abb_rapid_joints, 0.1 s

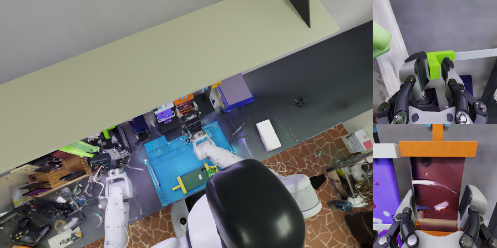R joints -72 -83 51 -88 -81 36 -16, 539 -57 221, 95 3 32, 3 -100 1, 80. L joints -91 39 100 -114 42 13 15, 518 308 324, 95 -19 26, -20 -98 -1, 22. Camera 190 89 1228, 24 -11 -96, -41 -91 0
T_ROB_R: MoveAbsJ [-71.9,-82.9,50.9,-88.4,-81.0,36.2,-15.9], vmax, fine, tool0;
T_ROB_R: g_MoveTo 80.1;
T_ROB_L: MoveAbsJ [-91.3,38.9,100.0,-113.6,41.6,12.9,14.9], vmax, fine, tool0;
T_ROB_L: g_MoveTo 22.0;

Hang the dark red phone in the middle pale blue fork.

T_ROB_R: MoveAbsJ [-71.8,-83.1,51.1,-88.1,-81.0,36.1,-16.0], vmax, fine, tool0;
T_ROB_R: g_MoveTo 61.0;
T_ROB_L: MoveAbsJ [-91.8,39.3,100.6,-113.8,42.0,13.4,14.6], vmax, fine, tool0;
T_ROB_L: g_MoveTo 20.7;
